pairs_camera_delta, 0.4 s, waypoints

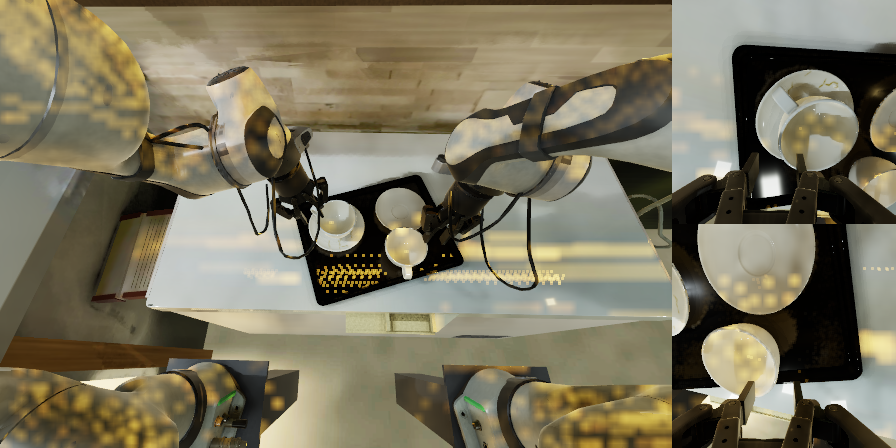R 237 34 652, -21 66 73, 98 8 20, 41. L -58 -20 676, 31 57 77, 91 -41 -6, 40. Camera 709, -1 -44 -90

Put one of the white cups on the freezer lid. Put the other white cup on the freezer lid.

R: position x=-9 y=+21 z=+42 rotation rx=+0.0 ry=+0.1 rz=-0.1 grip=-1 | L: position x=+11 y=+19 z=+45 rotation rx=+0.7 ry=+0.1 rz=-0.2 grip=+1
